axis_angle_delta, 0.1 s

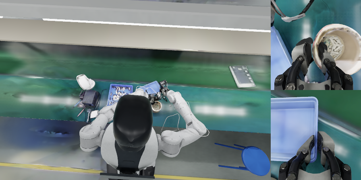R 533 -271 53, 64 38 -67, 48 -88 -5, 6. L 367 -222 91, 1 -73 -68, -100 -2 0, 11. Camera 16 -23 1234, 37 2 -93, 7 -100 1

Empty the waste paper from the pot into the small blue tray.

right rotation: 0.68 -0.32 -0.66 0.1; gripper: 0.0
left position: 0.0 0.0 0.8; rotation: 0.03 1.00 0.08 0.4; gripper: 0.0
